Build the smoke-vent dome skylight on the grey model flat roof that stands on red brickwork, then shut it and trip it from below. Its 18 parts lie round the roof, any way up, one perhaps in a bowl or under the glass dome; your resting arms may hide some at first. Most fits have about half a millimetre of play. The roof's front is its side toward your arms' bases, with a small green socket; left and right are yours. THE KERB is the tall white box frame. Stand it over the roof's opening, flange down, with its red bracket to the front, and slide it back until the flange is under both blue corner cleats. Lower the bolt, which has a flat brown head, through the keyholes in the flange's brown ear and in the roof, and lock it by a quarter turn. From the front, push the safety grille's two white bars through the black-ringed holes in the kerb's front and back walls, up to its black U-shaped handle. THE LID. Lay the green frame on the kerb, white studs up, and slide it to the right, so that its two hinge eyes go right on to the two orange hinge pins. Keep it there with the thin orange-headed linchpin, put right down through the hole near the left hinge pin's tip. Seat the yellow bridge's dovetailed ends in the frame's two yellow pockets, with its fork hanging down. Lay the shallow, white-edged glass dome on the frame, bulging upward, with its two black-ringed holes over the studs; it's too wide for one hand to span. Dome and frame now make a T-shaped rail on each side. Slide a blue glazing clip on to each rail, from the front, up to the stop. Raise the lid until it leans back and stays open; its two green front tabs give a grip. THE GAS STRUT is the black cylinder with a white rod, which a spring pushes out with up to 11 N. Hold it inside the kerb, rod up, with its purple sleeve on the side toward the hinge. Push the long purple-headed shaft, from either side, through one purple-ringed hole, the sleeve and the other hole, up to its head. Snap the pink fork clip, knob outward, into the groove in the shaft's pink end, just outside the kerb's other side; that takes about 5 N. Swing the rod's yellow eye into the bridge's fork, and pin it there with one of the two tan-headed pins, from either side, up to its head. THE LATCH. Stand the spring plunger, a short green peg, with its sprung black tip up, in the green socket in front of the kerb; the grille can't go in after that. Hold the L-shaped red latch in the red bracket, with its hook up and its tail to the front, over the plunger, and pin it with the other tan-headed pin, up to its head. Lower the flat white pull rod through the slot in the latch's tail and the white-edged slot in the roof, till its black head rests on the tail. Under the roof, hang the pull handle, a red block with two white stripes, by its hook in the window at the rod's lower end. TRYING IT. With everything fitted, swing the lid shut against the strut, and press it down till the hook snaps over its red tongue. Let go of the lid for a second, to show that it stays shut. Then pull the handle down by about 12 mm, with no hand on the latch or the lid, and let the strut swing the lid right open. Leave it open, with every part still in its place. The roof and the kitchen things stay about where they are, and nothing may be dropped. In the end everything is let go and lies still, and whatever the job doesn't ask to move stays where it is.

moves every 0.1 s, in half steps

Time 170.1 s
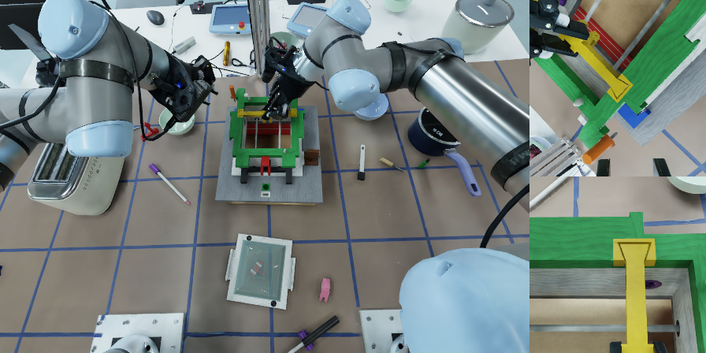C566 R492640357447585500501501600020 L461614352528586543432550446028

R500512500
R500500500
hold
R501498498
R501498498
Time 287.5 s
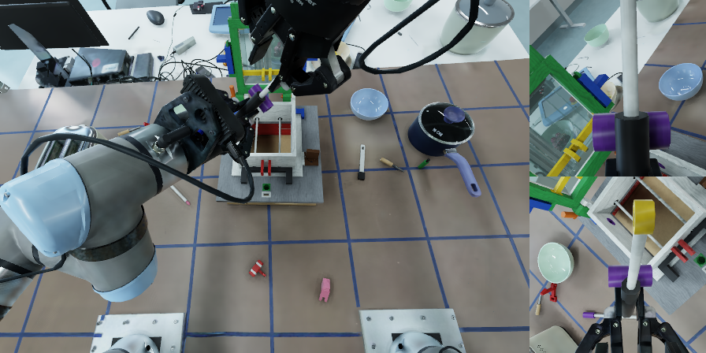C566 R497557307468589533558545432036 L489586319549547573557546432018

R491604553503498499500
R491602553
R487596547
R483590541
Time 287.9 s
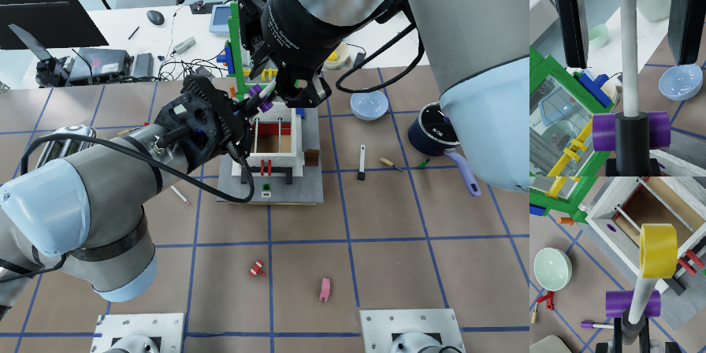C566 R496569313468589533558546433036 L489586319549547573557546432018

R485576533
R484564526
R488546516
R492530512
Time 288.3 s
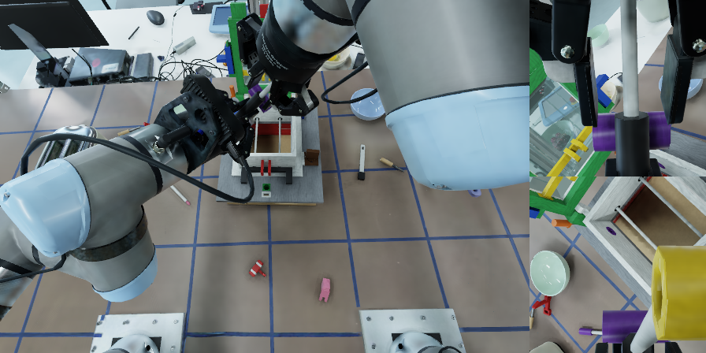C566 R494576317468589534559546433036 L489586319549547573557546432018

R495518506
R498510504
R499506502
R500504500
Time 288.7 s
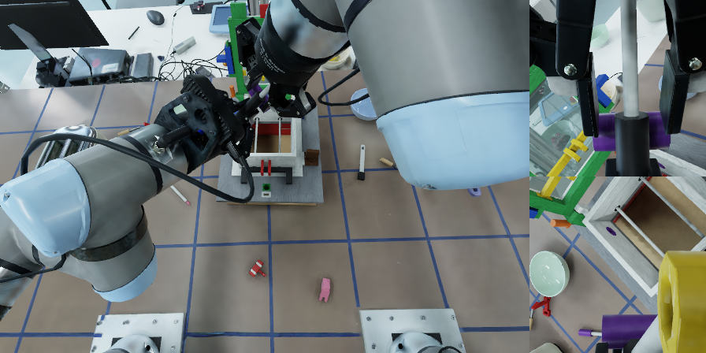C566 R493578317468589534559546433036 L489586319549547573557546432018

hold
hold
R500502500502500501464
R500500500502500501464
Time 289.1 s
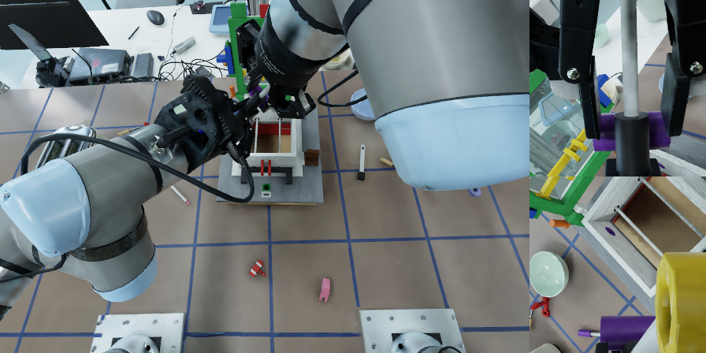C566 R493578317468589533559546433036 L489586319549547573557546432018

R500498500502500501464
R500496500
R501496498500500500478
R501496498500500500483
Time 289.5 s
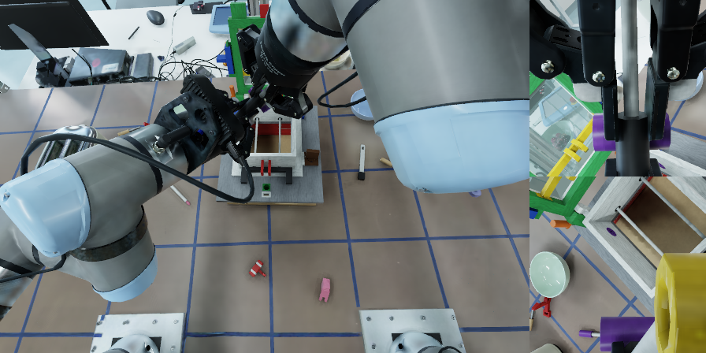C566 R493578317468589534558546434018 L489586319549547573557546432019

R501496498500500500483
R501498498500500500483
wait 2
L500502500500500500514
L498502499500500500514
L500502500500500500514
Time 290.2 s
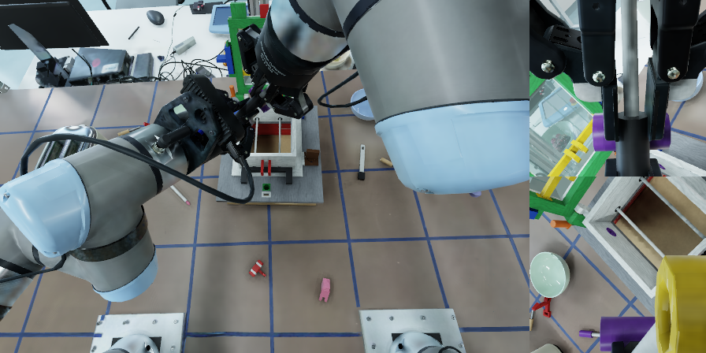C566 R494578317468589534558547434018 L489586319549547573557546432019

L500502500500500500514
L491492487500500500506
L481484474
L468470454
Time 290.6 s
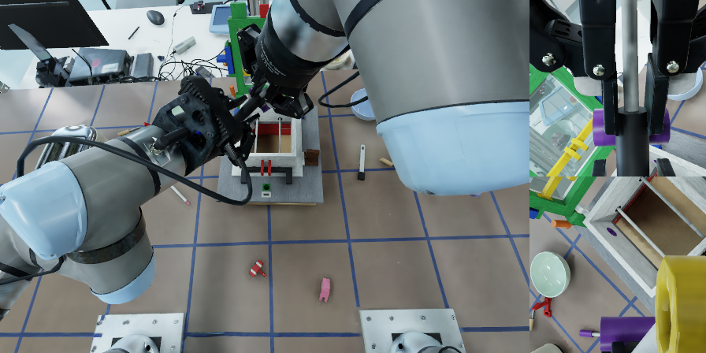C566 R494578317468588534558547434018 L488585318549547573558546432033

L457458436
L444480465486490496500
L432504495475478493500
R500512515503494495490 L418542543458462487500
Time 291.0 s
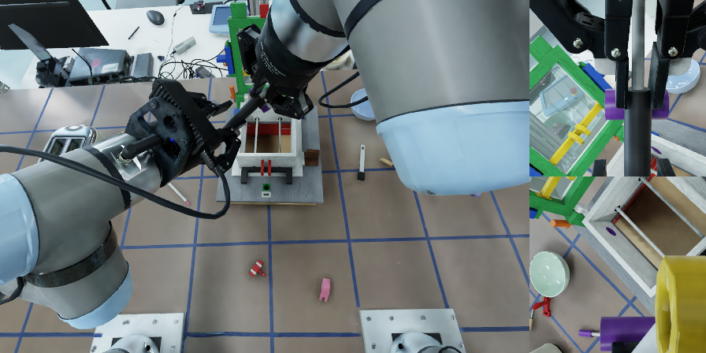C566 R494578317468589534559546434018 L482583314547550573561542432033

R500522529506488487490 L406570580444448483500
R501546555512474475490 L390598608434434480500
R499564577517462464490 L378622624426424479500
R500594604522446448490 L367636625424416478500
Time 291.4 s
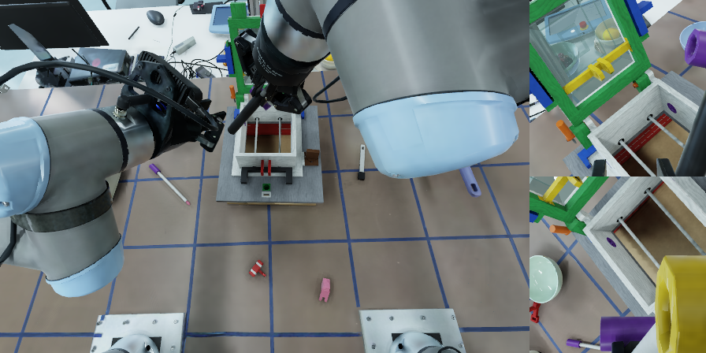C566 R494582321472590534566544439018 L471592323536563569576523439033

R500618623525434437490 L358646621423412480500
R501632631525428432490 L349652611425406481500
R499640630524426430490 L343656601426404483500
R501634613518434438490 L336658587428400489500
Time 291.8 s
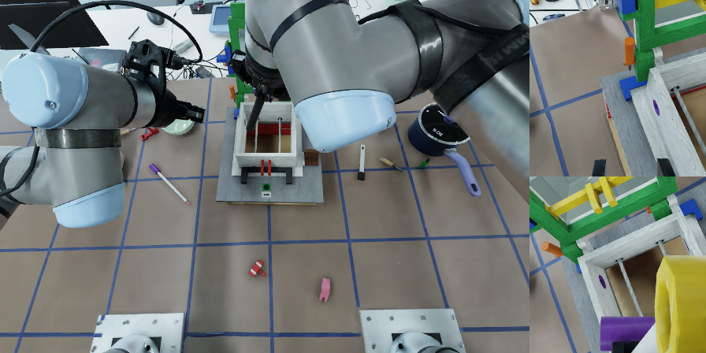C566 R494598338487592538591526467018 L452612339517583554596498473033

R499626597515444445490 L331660574429398491500
R499612577510454454490 L325658558431396497500
R499602564507462461490 L322658545434394500500
R501594549505472471490 L325650531437398504500
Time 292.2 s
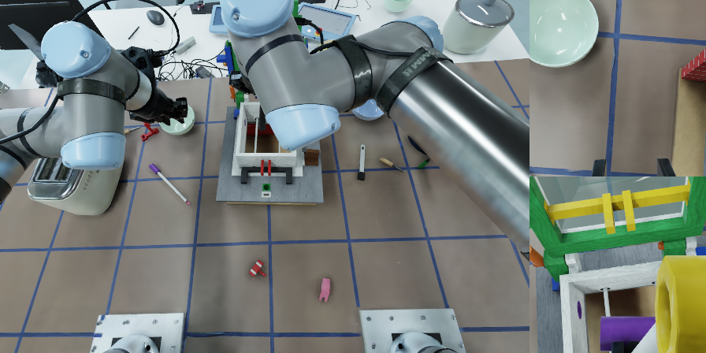C566 R494612348498591541599508488018 L431631347500595531598494517033

R501590540504478478490 L331642518441400508500
R501588531502486486490 L345626507447410510500
R502588525502492492490 L357612500452418513500
R501588521500496496490 L379594494458430514500
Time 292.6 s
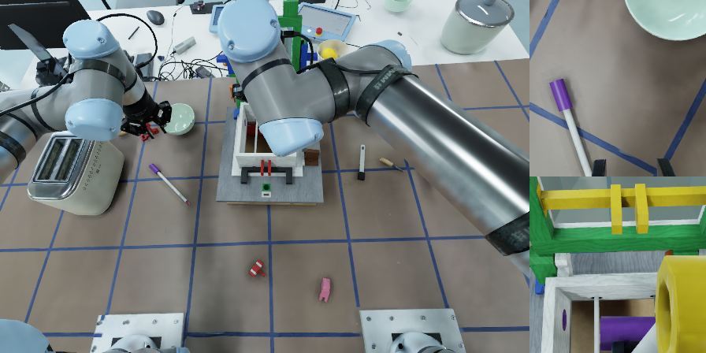C566 R494623352501591542600501495018 L412647349490599506584506554033

R502590519 L394578490465440514500
R502590519 L416560490473454512500
R502590519 L434548491478464510500
R502590519 L456530495486476507500
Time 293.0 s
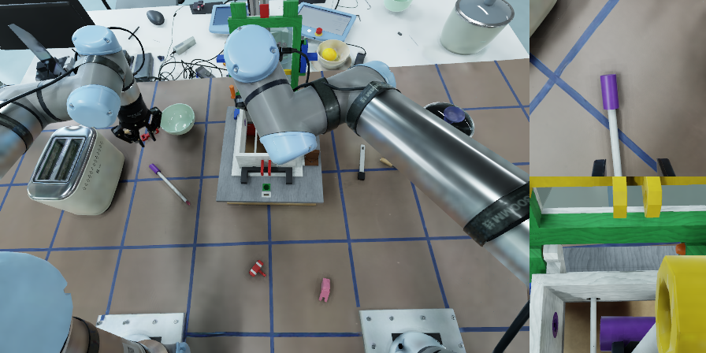C566 R494633354502591542600500496018 L401656347485598490571518569033

R503590517 L473518496491486505500
R503588517 L485510500496492503500
R503588517 L493504501
R504576515 L496502500
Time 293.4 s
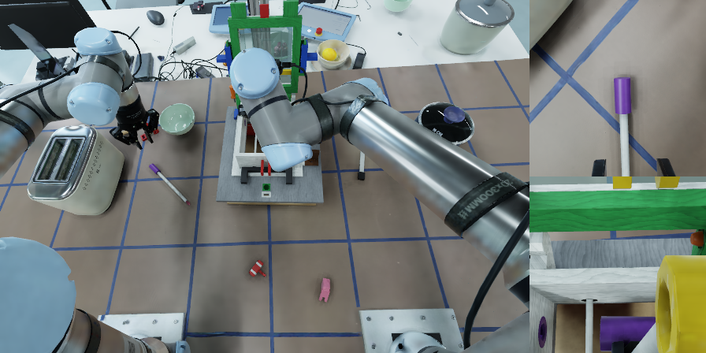C566 R494643356502591542600500496018 L399657347484598487567520571033

R503566512
R502548510
R504530506
R503518504
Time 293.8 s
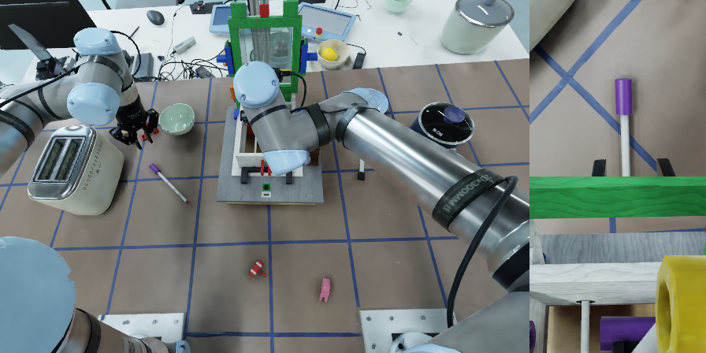C566 R494650358502591542600500496018 L398657347484598487567521572033

R504510502
R502506501
R502504501
hold
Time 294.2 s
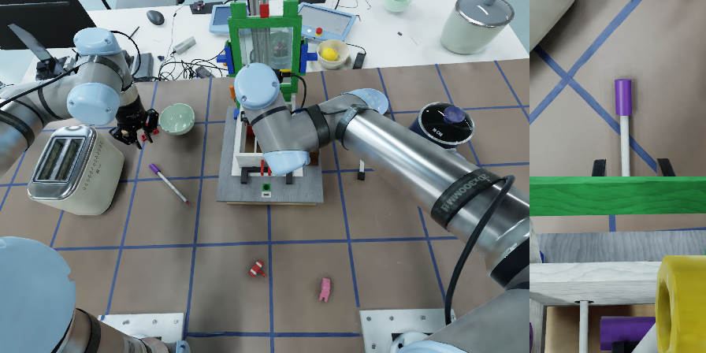C566 R494650358502591542600500496018 L398657347484598487567520572033

hold
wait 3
L496514500500500500505
L490528502500500500505
L480556504500500500505
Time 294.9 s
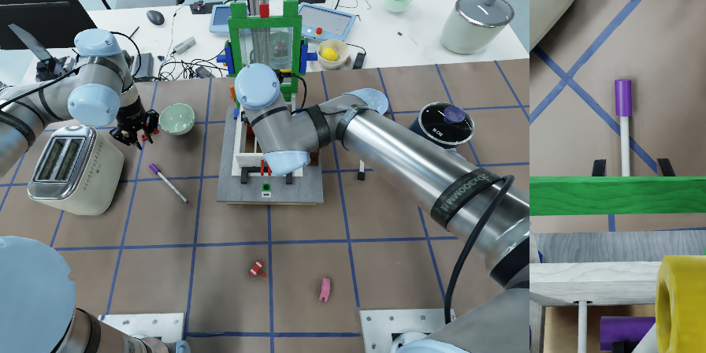C566 R494651358502591542600500496018 L398659347484598487567520572035

L471580506498500499505
L459606507
L453626507
L451632506
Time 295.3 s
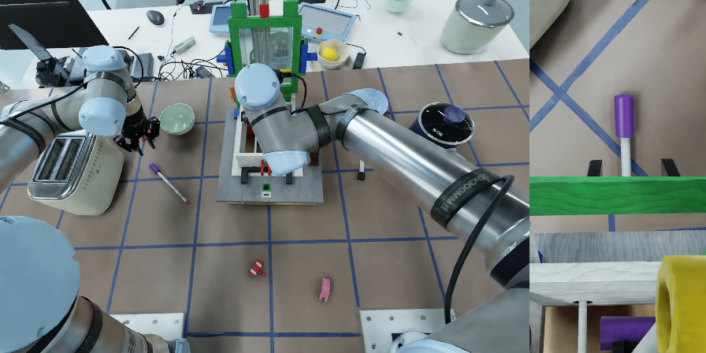C566 R494651358502591542600500496018 L394668348484598487567521571037

L452632504
L457620502
L462608502
L469596496
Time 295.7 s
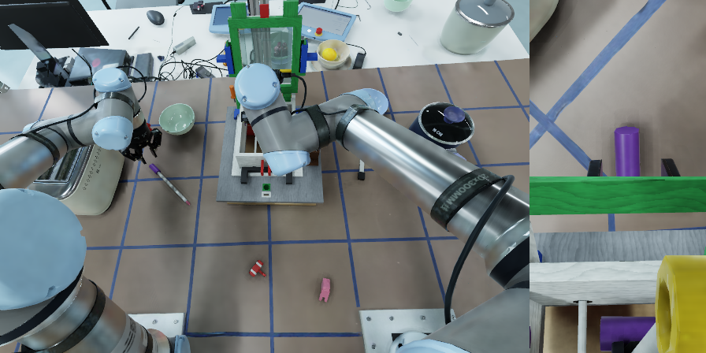C566 R494651358502591542600500496018 L389685349484598486567521571037

L476586495
L481572493
L485560493
L491542496
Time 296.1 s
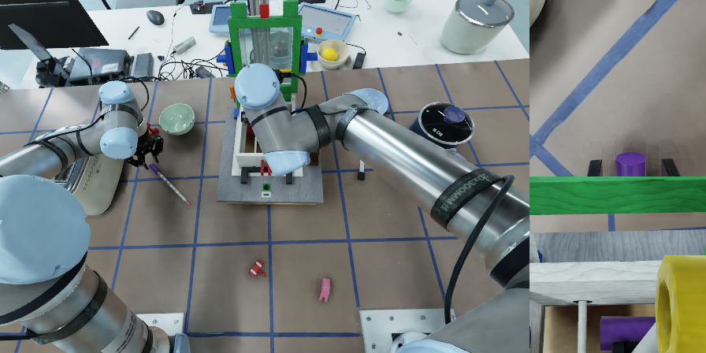C566 R494651358502591542600500496018 L386693348484598486567521571037

L495526497
L496514498
L498508499
L498504499
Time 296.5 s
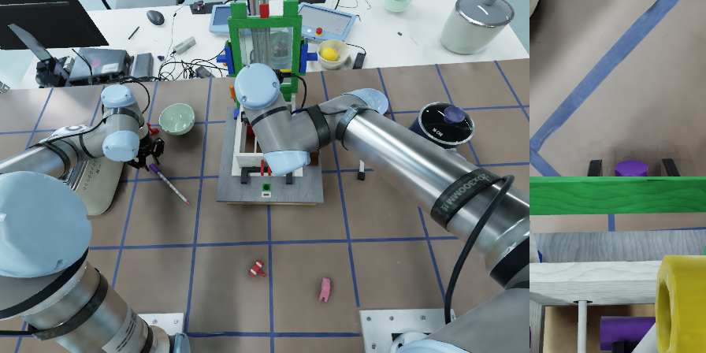C566 R494651358502591542600500496018 L386696348484598486567521571037

hold
hold
hold
L500500500500500500463
L500498500500500500463
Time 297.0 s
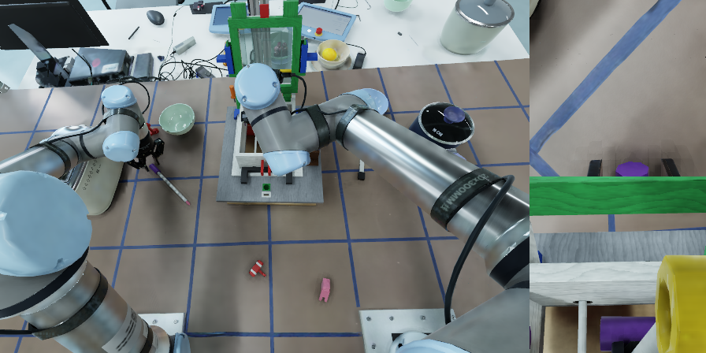C566 R494651358502591542600500496018 L386696348484598486567521571037

L500500500500500500463
hold
L500500500500500500478
L500498500500500500481
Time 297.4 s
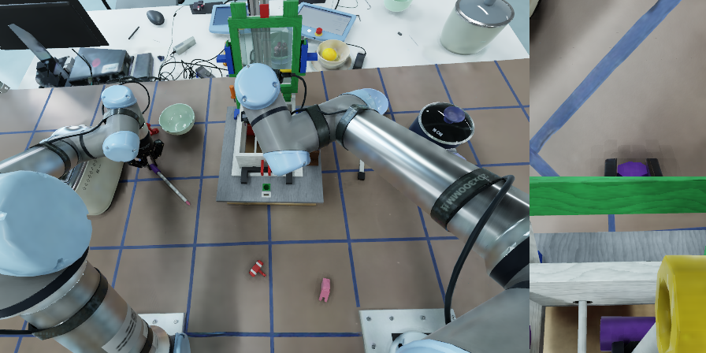C566 R494651358502591542600500496018 L386696348484598486567521571020

L500498500500500500481
L500498500500500500481
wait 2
R501500498503500499490 L500482500
R499500497505500498490 L500466500
L499440502
R500502496 L501418503
R502502496 L507402510506494501490
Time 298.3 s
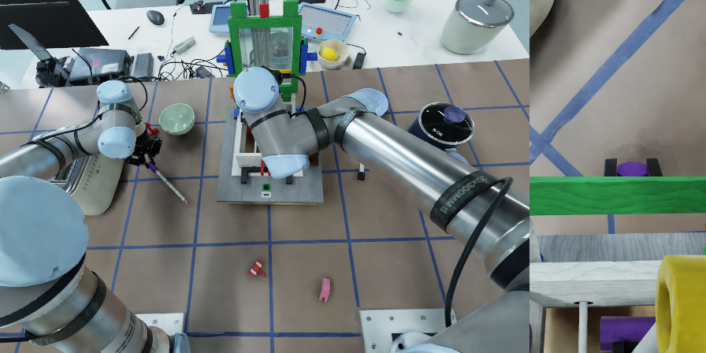C566 R494650358502590544600499496018 L386691347484598486567521571020

L514390518513490501490
L530372531525478498490
L545358545535468496490
L564340561548456491490
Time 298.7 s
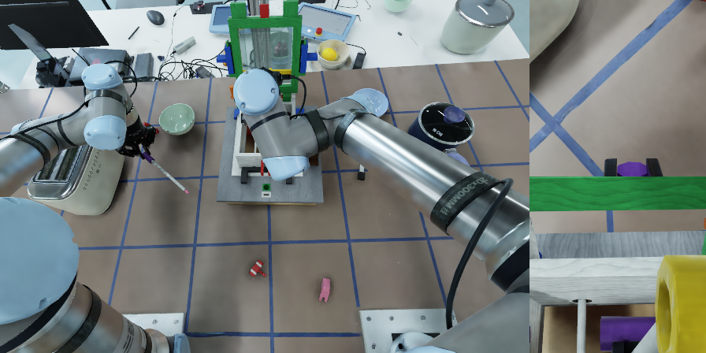C566 R494651357503590544600499496018 L388676350485599493561515578020

L582326571559446488490
L597322576566440482490
L609320579571434476490
L613334570570436468490
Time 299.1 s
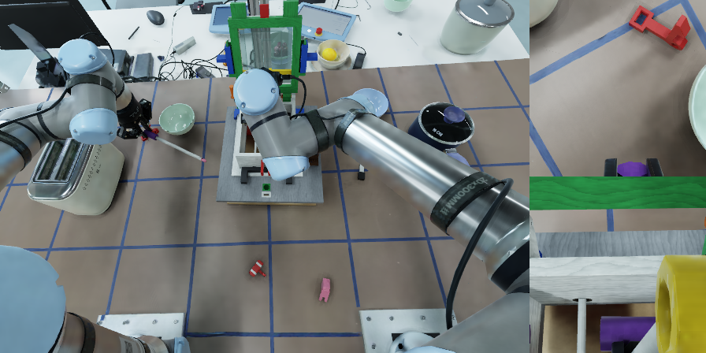C566 R494651357503590544600499496018 L397658358489599512544493590020

L615350560567440465490
L610374549561448464490
L604394537554456464490
L598428526543466469490
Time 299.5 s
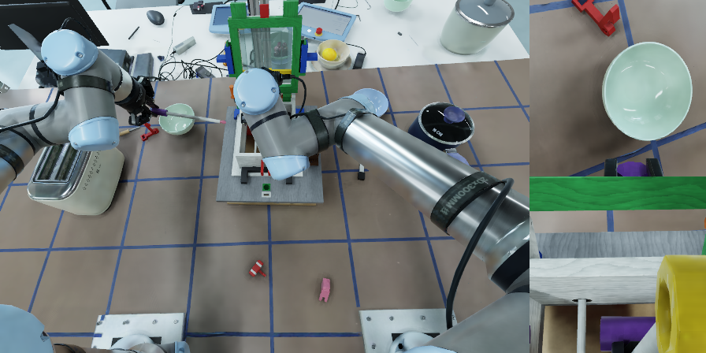C566 R494651357503590544600499496018 L412640366498592539516462591020

L594456517532474473490
L589480508522484481490
L585496502512490488490
L573504499507496494490
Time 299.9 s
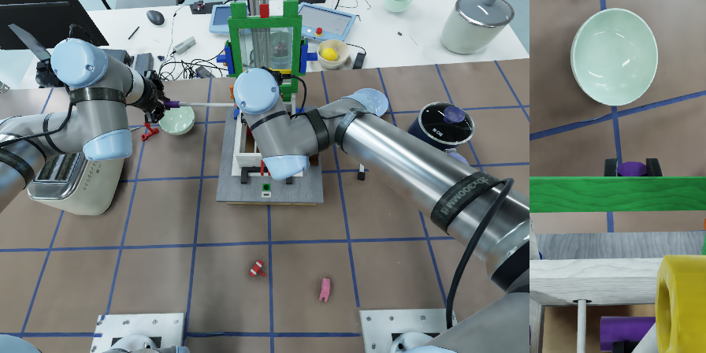C566 R494651357502590544600499496018 L422637367502587549504451587020

L563506498
L545508499
L529506500
L517504501
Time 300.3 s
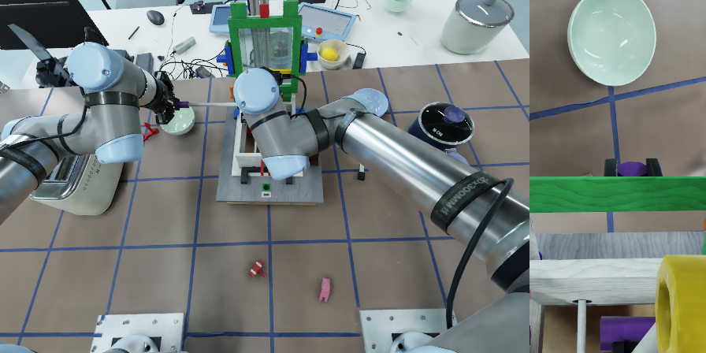C566 R494651357502590544600499496018 L428637367502587550504450587020

L509504500
L504502500
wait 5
L482500501
L467500500
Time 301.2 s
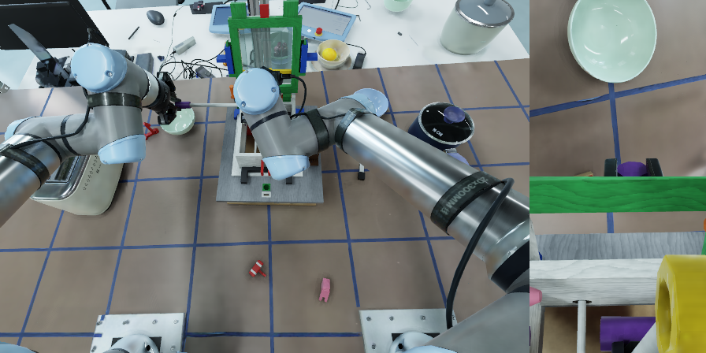C566 R494650357503590544600499496018 L429638367502587550504450587020

L441498499
L422494497
L422502488
L430512481
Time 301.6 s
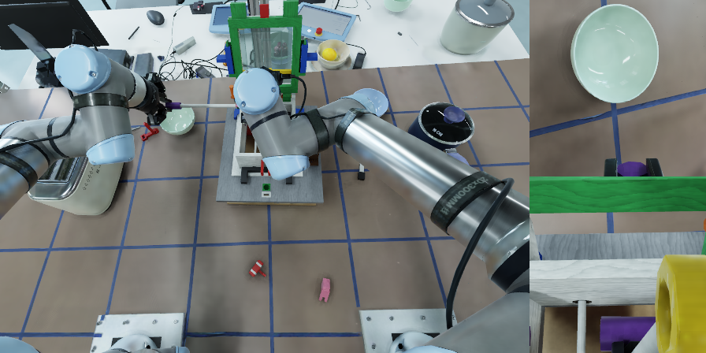C566 R494650357503590544600499496018 L421638367502587549504451587020

L448538478
L467560480
L485572484
L498578490
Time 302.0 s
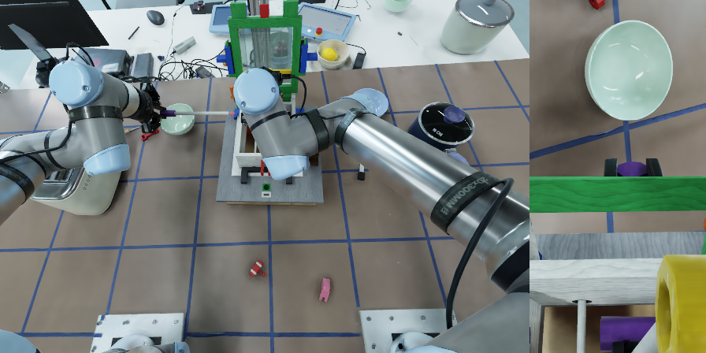C566 R494651357503590544600499496018 L416644364502587550504450587020

L505572494
L506562496
L507542499
L504528500
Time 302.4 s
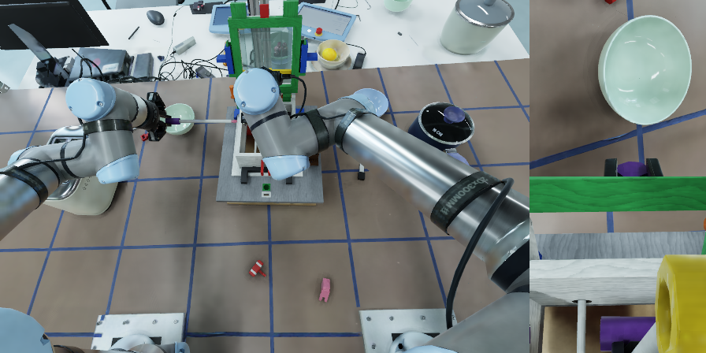C566 R494651357503590544600499496018 L417651364502587550504450587020

L502514501
L500508500
hold
hold
